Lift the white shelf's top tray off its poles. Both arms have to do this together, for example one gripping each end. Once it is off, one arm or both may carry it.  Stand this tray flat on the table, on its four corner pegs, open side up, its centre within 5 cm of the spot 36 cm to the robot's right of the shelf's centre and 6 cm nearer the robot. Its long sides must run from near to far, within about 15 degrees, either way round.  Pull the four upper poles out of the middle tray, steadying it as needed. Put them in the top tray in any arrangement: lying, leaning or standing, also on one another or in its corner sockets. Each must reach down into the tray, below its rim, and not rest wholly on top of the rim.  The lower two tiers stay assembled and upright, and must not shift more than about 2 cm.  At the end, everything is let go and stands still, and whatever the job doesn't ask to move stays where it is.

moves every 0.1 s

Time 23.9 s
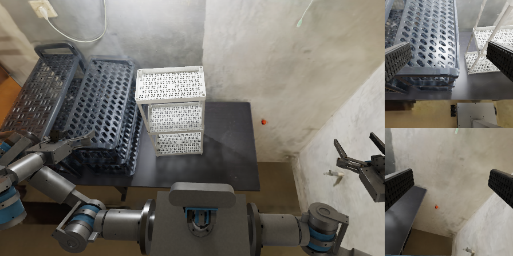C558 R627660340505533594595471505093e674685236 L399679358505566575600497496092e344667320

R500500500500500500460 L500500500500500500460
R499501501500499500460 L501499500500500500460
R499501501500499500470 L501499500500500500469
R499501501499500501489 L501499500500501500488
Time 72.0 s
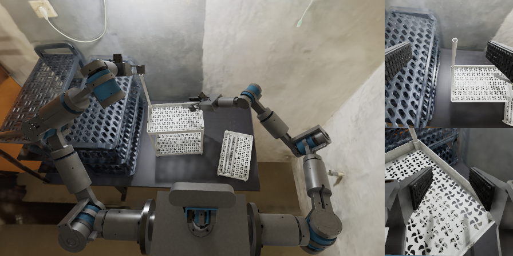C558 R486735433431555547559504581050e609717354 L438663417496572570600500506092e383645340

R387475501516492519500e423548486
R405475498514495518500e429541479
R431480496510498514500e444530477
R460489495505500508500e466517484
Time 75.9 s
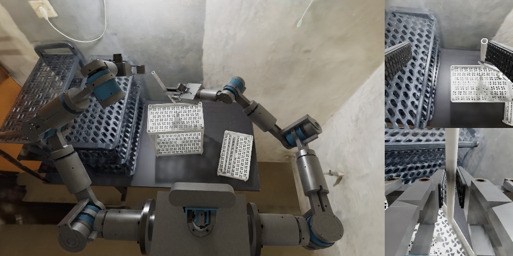C558 R475715433431552551546477586013e601698357 L438663417496572570600500506092e383645340

R622511492501507472490e573438491
R586508496500507483490e548461489
R535500500500503494490e519484494
R506499501
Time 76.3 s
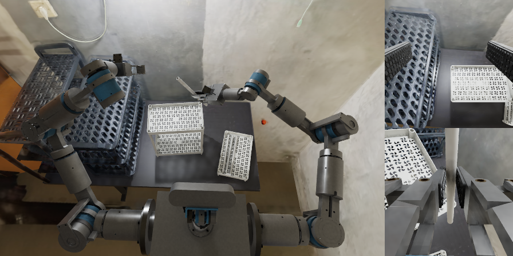C558 R503717430447565555546468583013e620683353 L438663417496572570600500506092e383645340

hold
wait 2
R506507502497502500490e501503500
R521530506488509502490e505513501
R540559508477518503490e509526502
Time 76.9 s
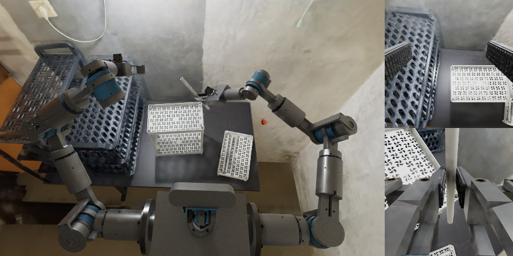C558 R509726432451570551555480581013e621687353 L438663417496572570600500506092e383645340

R557585504468525503490e513538501
R568604492462530504490e517546498
R575614476458534503490e519551494
R577614459457535500490e518551490
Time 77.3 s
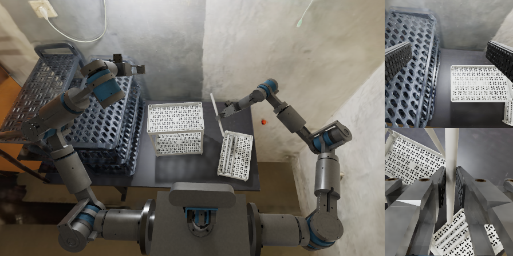C558 R539771424463590523586524544013e627706352 L438663417496572570600500506092e383645340

R574607443457534497490e517549487
R565591435460531496490e515544485
R553571437466527495490e513537484
R539550448475520495490e510527487
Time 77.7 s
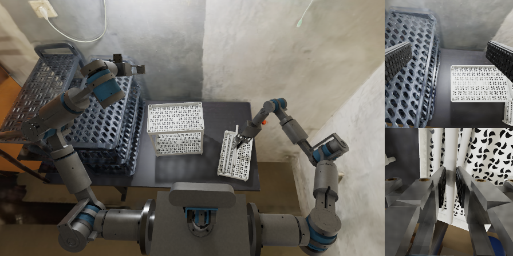C558 R563805400469594489595530490013e633723346 L438663417496572570600500506092e383645340

R522528467485511497490e507516491
R507509488495503500490e502506497
R501501498
hold
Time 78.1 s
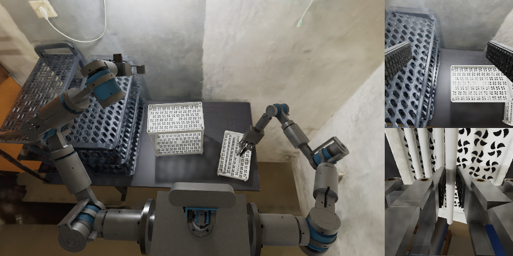C558 R568812392469593479594526478013e634727344 L438663417496572570600500506092e383645340

hold
hold
R500505500
R500511501500501499490
R500513501
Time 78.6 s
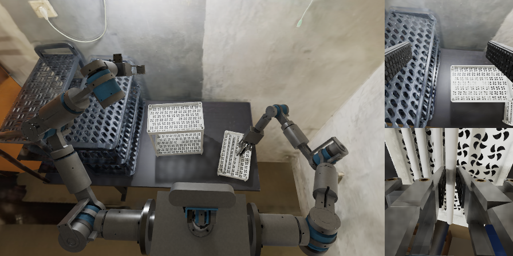C558 R568814392469593480594526478013e634727344 L438663417496572570600500506092e383645340

R500512500
R500509500
R500506500
R500503500499500500514
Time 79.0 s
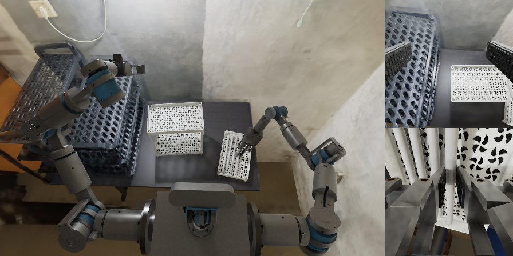C558 R568818392469593480594526477013e633729344 L438663417496572570600500506092e383645340

R500501499499500500512
R500500500500500500510
hold
hold
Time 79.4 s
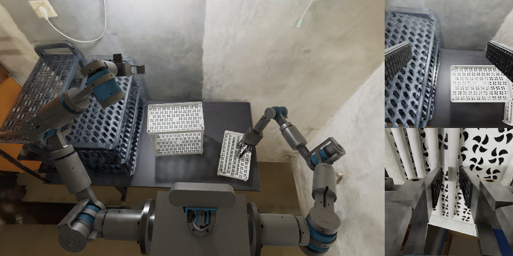C558 R568818392469593479594526477023e633729344 L438663417496572570600500506092e383645340

hold
R500494499
R499488500
R500487500
R500486500
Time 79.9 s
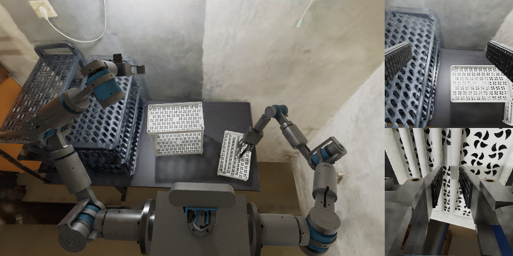C558 R568814392469593479594526477023e634727344 L438663417496572570600500506092e383645340

R504487500500500500540
R507489500500500500540
R508490500500500500540
R508489500500500500539
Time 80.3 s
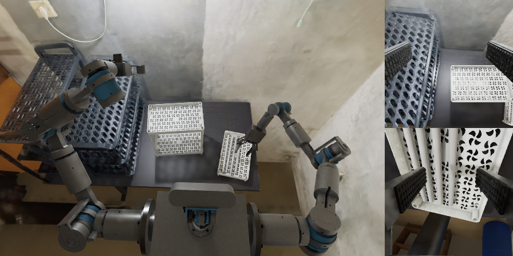C558 R570810392469593479594526477066e636725344 L438663417496572570600500506092e383645340

R508489500500500500527
R508489501500500500513
R508489500
R508489500
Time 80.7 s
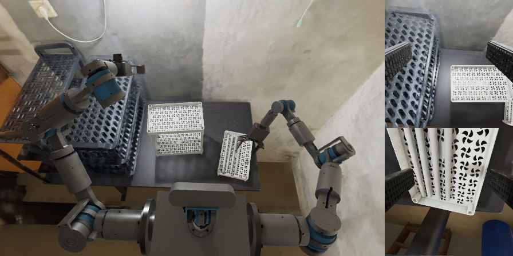C558 R574804391469593479594526477091e638723343 L438663417496572570600500506092e383645340

R508490500
R508490500
R504494500
R501498500
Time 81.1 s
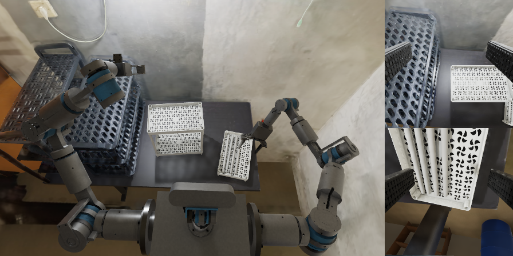C558 R576801391469593479594526477091e640721343 L438663417496572570600500506092e383645340

hold
hold
hold
hold
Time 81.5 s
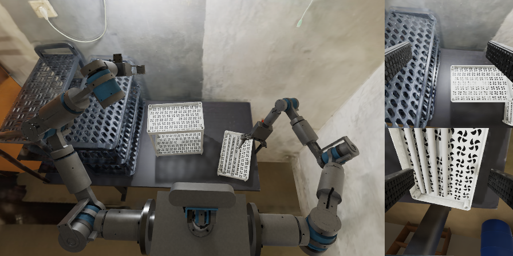C558 R576801391469593479594526477091e640721343 L438663417496572570600500506092e383645340

hold
hold
hold
hold
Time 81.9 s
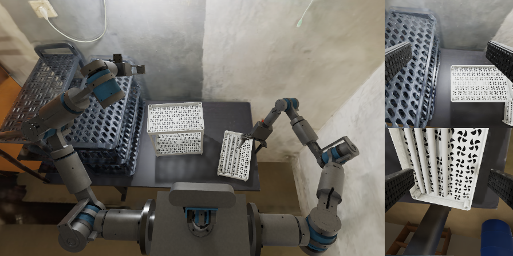C558 R576801391469593479594526477091e640721343 L438663417496572570600500506092e383645340

hold
hold
hold
hold
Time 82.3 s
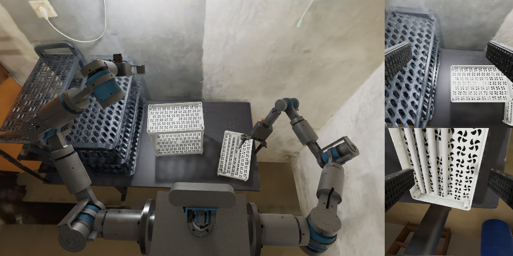C558 R576801391469593479594526477091e640721343 L438663417496572570600500506092e383645340

done
